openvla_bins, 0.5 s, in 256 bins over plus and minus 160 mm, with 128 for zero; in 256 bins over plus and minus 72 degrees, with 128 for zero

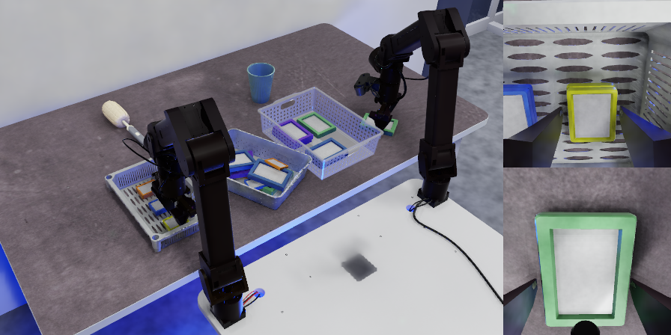R 383 -130 1630, 0 78 63, 40 -58 71, 81. L -178 118 1317, 1 77 63, 57 52 -64, 50. Camera 955, 0 -77 -64

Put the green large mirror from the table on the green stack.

128 118 119 128 128 128 170 163 83 125 128 124 126 155
